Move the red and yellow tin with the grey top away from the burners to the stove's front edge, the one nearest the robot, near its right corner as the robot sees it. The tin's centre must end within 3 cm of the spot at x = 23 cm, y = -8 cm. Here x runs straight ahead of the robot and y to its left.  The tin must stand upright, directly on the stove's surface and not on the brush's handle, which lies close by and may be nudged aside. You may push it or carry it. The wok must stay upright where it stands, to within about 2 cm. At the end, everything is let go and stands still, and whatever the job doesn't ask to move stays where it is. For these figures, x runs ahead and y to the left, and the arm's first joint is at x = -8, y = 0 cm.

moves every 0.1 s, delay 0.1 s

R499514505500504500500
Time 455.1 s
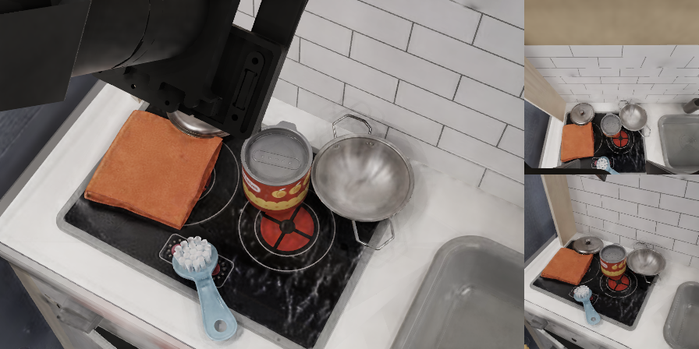C559 R490600323537566565587501451074

R498528509500509500500
R499539511499512500500
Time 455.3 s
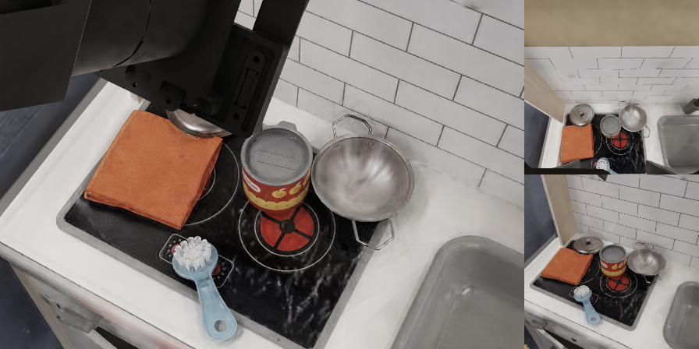C559 R491601324538565565586500449074

R498549511498515502500
R502549512498517501500
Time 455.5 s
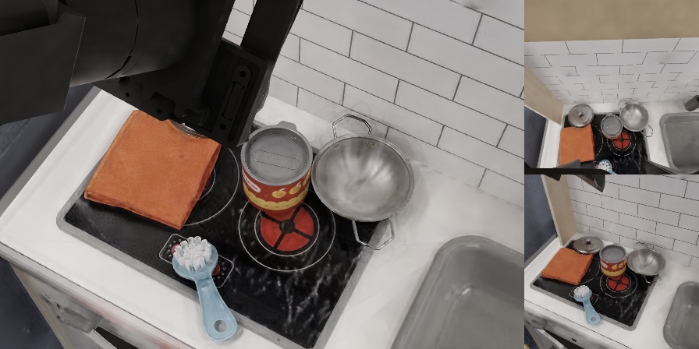C559 R489608326541566562584500445074

R504550515499519501500
R504541511499516500500
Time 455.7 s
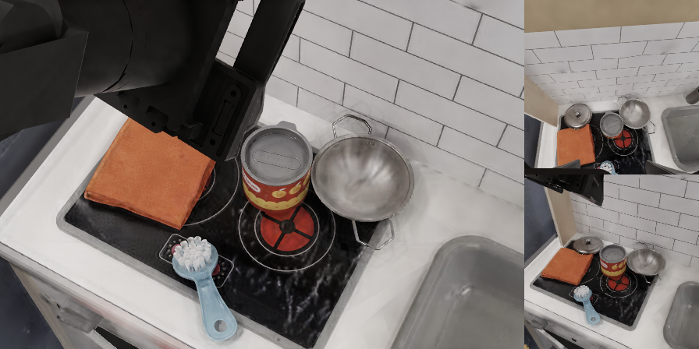C559 R489613327544567559580500441074

R504541511500516500500
R505541511501517499500
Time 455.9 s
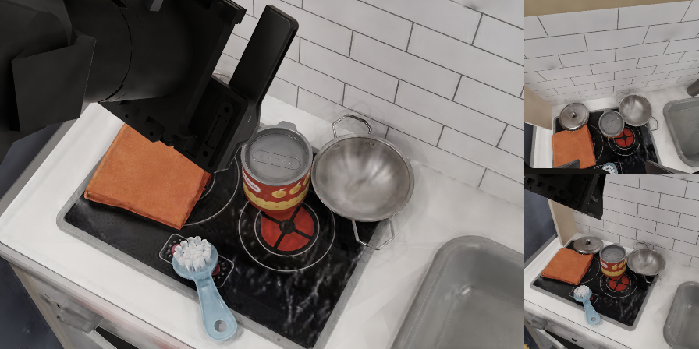C559 R489621330549568555575499434074

R504548512500518500500
R502543508499515500500
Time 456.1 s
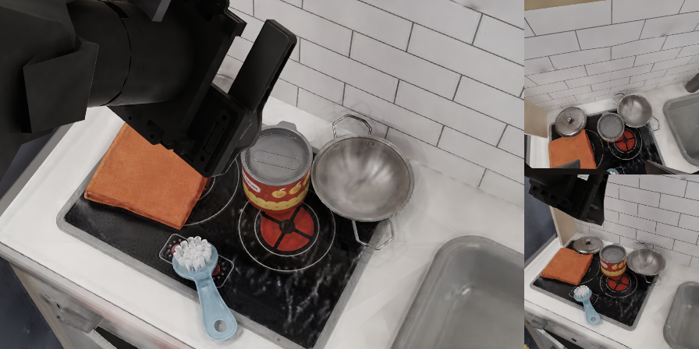C559 R490626332553567552570499429074

R503544507499516500500
R504543508500516500500
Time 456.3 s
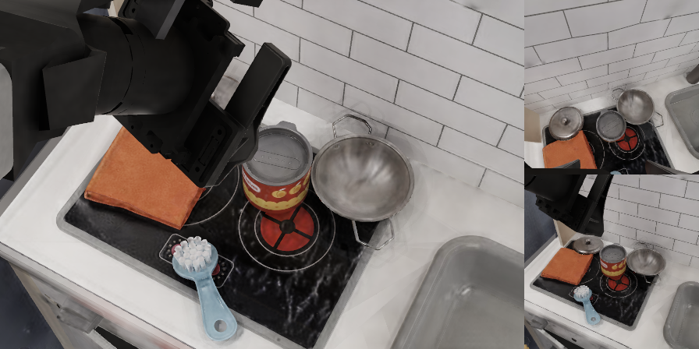C559 R490632333556568547566498425074

R504545509500517500500
R503544505499515500500
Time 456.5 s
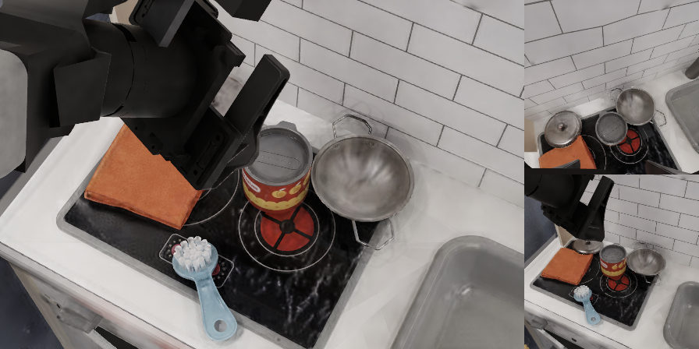C559 R490636335558568545562499421074

R503538502499511500500
R504531500500508499500
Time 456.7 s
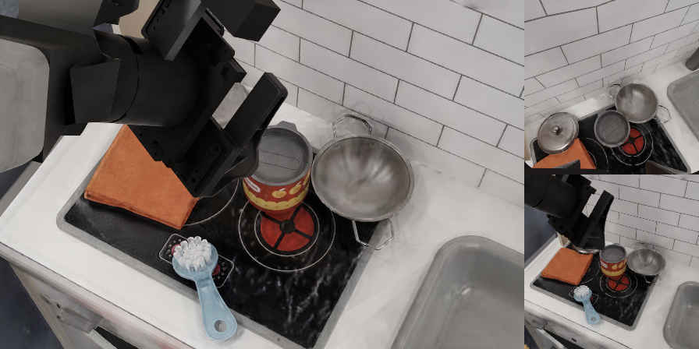C559 R491643337561568540556498417074

R504527500500505499500
R503526499499504500500
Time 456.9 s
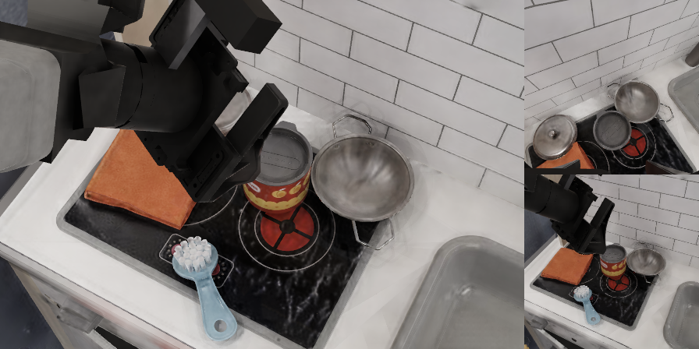C559 R492646338563567539554499416074

R502525498499503500500
R501523496498502500500
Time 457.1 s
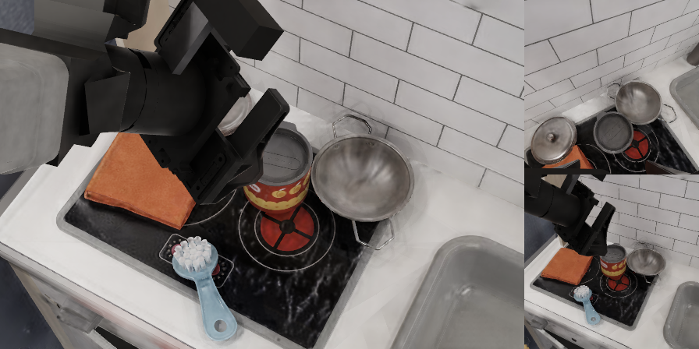C559 R492648339563567539553499415074

R501522495498502500500
R501522494497502500500
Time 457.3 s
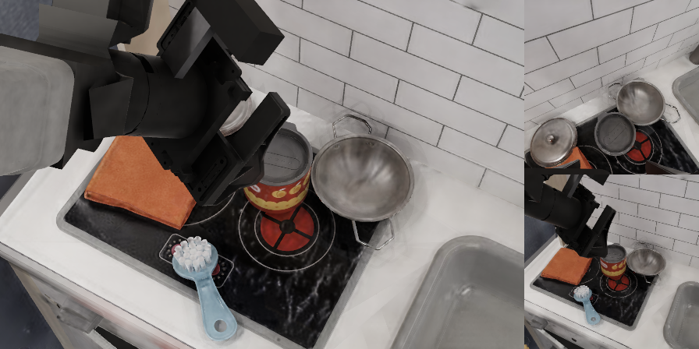C559 R492649340563567540553500415074

R501522494497502500500
R501522493496502500500
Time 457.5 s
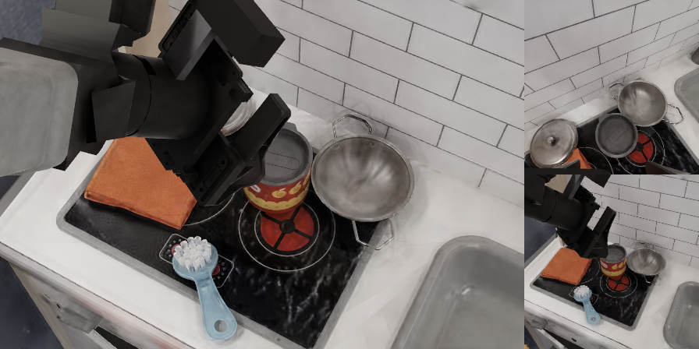C559 R492651340563566540553500415074

R500519491496502501500
R500517490496502501500
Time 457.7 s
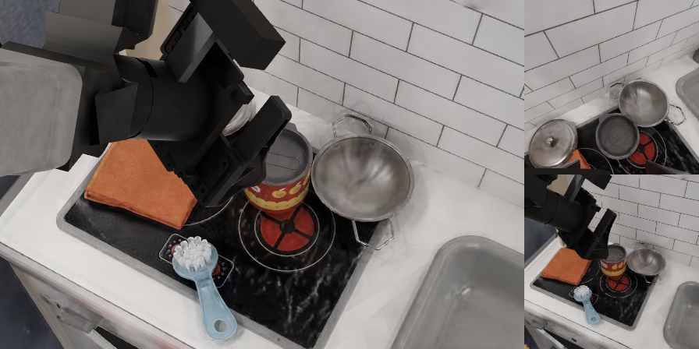C559 R493652341563567540553500415074

R499515490497502501500
R498514491497502500500
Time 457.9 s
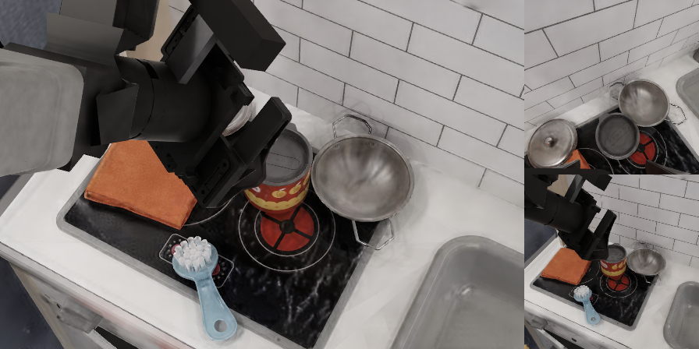C559 R493652341563566540553500415074

R498515490496502500500
R499515490496502501500
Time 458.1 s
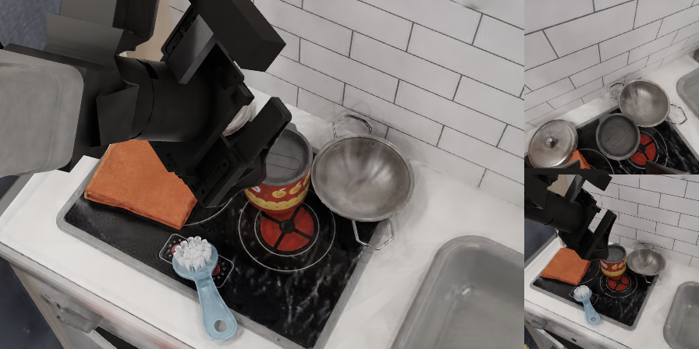C559 R493652341564566540552501415074

R500513490496501501500
R499509493
